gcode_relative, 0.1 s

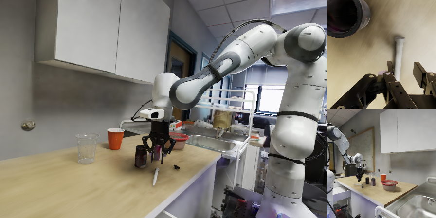R 432 214 218, -1 0 -100, -87 -50 0, 37. Camera 85 741 464, 54 -84 -6, -83 -54 9

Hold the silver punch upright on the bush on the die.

G91 G1 X0.0 Y0.1 Z-2.1 A0.0 B0.0 C0.0 S37.8
